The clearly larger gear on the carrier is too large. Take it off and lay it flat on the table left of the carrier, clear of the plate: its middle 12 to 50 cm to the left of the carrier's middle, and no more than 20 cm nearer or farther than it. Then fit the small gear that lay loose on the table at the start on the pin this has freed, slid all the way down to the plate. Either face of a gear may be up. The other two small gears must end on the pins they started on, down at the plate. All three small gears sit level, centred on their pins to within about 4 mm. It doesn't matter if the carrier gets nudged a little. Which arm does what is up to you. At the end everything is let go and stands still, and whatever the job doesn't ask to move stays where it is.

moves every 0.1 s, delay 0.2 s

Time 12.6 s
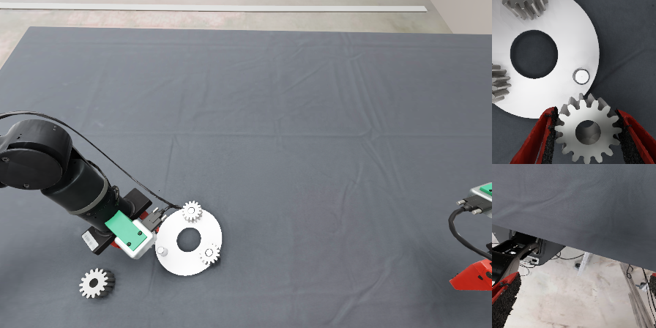C561 R585591257499599487595505530098 L456622275526594478437499422042

L502499500
L502499500
L502499501
L502499501
L502499500
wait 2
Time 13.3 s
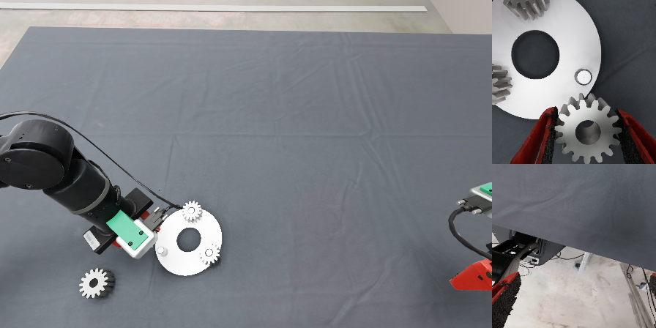C561 R585591257499599487595505530098 L457622275526594478437499422042

hold
L502499499
L505500496
L511500492
L517500486
L515502486
L510504490
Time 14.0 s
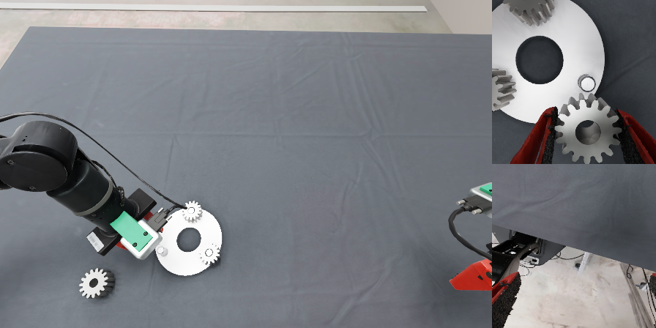C561 R585591257499599487595505530098 L459621274526594479438500421042

L504507495
L502508496
L501509497
L500509498
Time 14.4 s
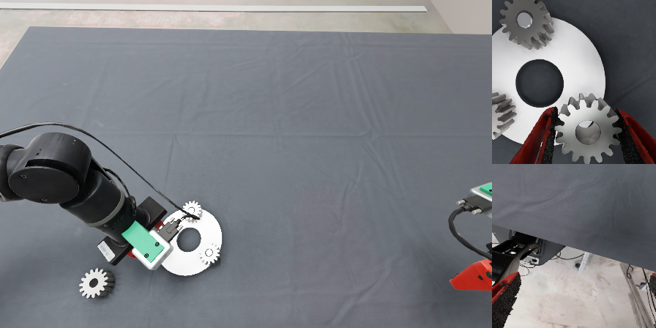C561 R585591257499599487595505530098 L463623271527594479437500422042

L499507499
L499505499
L500503500
L500503500
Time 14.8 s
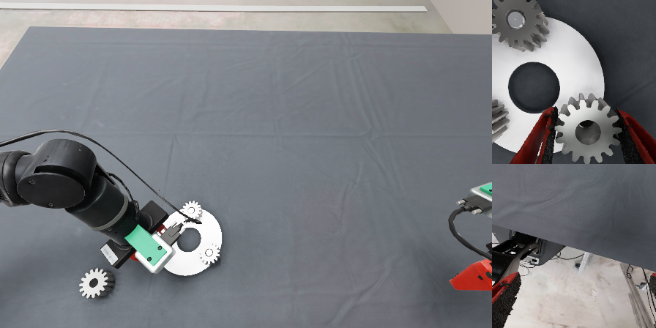C561 R585591257499599487595505530098 L463625270526594478437499422042

L500503500
L500502500
L500502500
hold
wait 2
